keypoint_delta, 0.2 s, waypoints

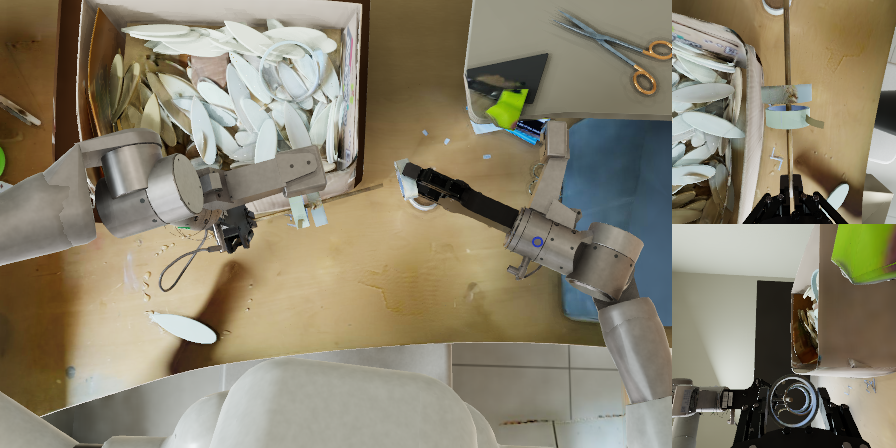R 99 932 244, -90 4 43, 6 100 2, 50. L -112 937 189, 26 96 6, 26 0 -97, 4. Camera 1105, 0 98 19, 100 0 0

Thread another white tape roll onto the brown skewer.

R489501497501522500498478499 L500500500499500504501500496
